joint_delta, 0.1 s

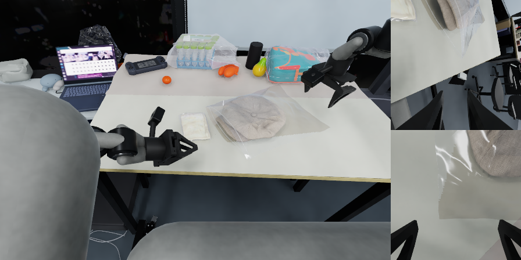R joints -59 49 -43 -67 -18 -24 -85, 575 -340 148, 0 1 -100, 90 44 0, 89. L joints -33 82 -62 -132 106 16 -10, 389 71 108, 35 -82 -45, -22 -54 81, 26. Torso joints 560. Base. Camera 63 61 519, 70 0 -72, 0 -100 0

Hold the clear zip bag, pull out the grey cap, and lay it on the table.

R500500500501500499500501 L500500500499500500501501 B502500500
